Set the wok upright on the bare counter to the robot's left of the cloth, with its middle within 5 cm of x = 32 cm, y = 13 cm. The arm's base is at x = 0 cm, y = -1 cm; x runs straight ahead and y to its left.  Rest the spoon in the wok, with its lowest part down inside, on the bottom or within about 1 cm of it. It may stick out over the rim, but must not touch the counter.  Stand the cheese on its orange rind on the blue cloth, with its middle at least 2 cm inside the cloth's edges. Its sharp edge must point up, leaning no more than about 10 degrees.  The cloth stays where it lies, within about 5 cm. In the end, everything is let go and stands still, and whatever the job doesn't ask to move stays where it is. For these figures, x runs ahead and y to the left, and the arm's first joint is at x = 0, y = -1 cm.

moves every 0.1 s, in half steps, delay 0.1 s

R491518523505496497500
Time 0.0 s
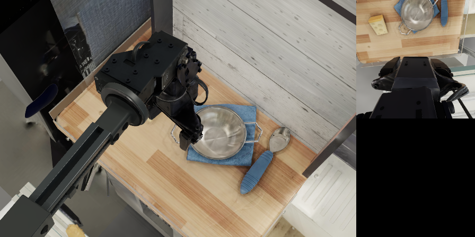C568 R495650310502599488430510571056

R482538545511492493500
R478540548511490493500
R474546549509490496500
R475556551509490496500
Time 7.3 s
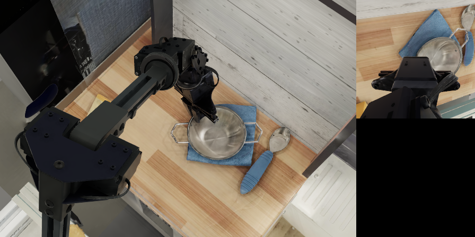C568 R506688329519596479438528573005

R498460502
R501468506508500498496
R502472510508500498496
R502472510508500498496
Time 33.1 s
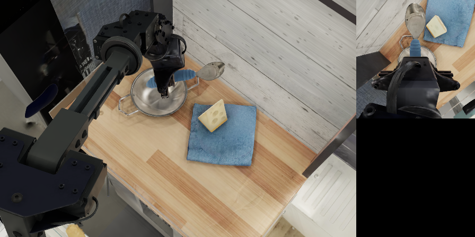C568 R495676341516599503496498600021

R494550493492502502490
R494546493492500502490
R494546493492498502490
R494544493492500502490
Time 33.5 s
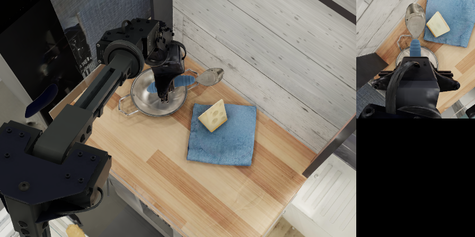C568 R495680341516599503496498600021

R496540493492500502490
R496540493494500501490
R494542493494500501490
R494538491492500502490
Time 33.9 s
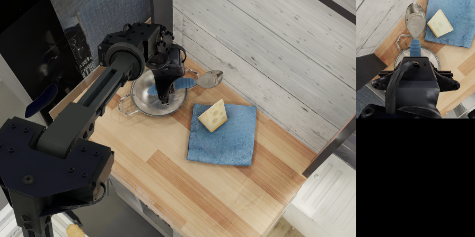C568 R495682341516599503496498600021

R494532491492498502515
R494526493495500503515
R494526493495500503513
R494526493494500501500
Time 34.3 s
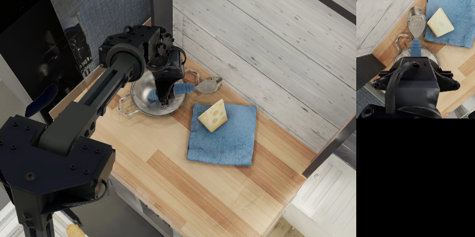C568 R495683341516599503497498600035

R494526493492500502500
R494522493494500501500
R497512497
R500504498
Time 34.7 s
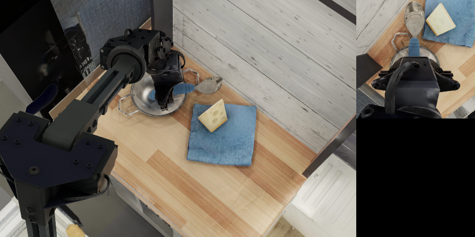C568 R495686340515599500497500600035

R500502500
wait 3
R500470500
R498440498
R494414493
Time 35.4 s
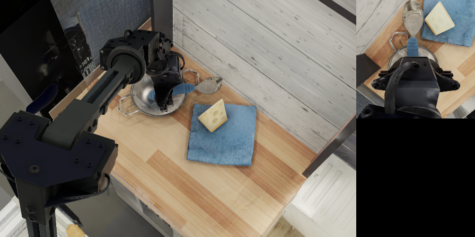C568 R494686339515599497497504600035

R491400490508500498500
R488394484510498500500
R484402477510498500500
R491434486510500498500
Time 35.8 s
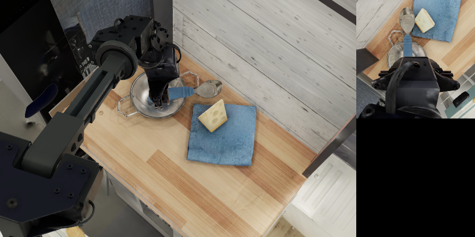C568 R493673335515599495497506600035

R495462497508500500500
R497480497
R498482498
R496482499
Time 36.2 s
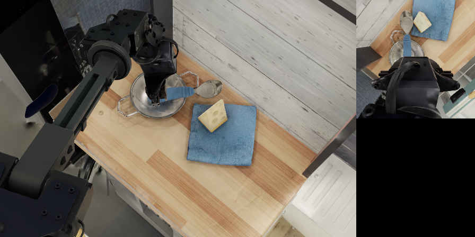C568 R492668334516599497497504600035

R498482498
R498484500
R498490500
R500496500
